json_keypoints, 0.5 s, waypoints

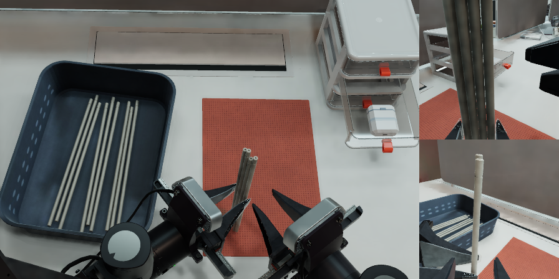R 281 -115 187, 81 58 -4, 58 -81 7, 28. L 313 -76 138, 59 -81 -1, -81 -59 1, 24. Camera 4 0 861, 49 -5 -87, -2 -100 5
{"right": {"points": [184.0, -184.7, 192.5, 267.2, -95.1, 185.8, 295.6, -134.3, 189.0]}, "left": {"points": [242.2, 21.2, 139.1, 295.3, -88.7, 137.9, 330.7, -62.7, 137.4]}}

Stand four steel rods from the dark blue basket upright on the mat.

{"right": {"points": [184.7, -184.2, 195.3, 269.2, -95.9, 190.2, 296.5, -134.7, 193.2]}, "left": {"points": [242.6, 19.9, 144.9, 305.3, -82.8, 148.7, 321.5, -71.0, 148.5]}}
